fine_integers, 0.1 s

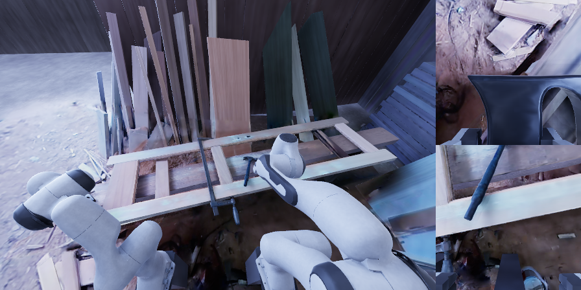R 334 -308 315, 2 1 -100, -1 -100 -1, 77. L 340 825 24, -3 -3 -100, 64 77 -4, 39. Camera -126 -14 1059, 68 -2 -74, -4 -100 -1
33416,-30792,31540,-31336,131,-334,7741,33988,82455,2363,-10626,-29334,620,3948

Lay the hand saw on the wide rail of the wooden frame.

33417,-30792,31541,-31336,131,-334,7800,34078,82512,2587,-10627,-29336,623,0
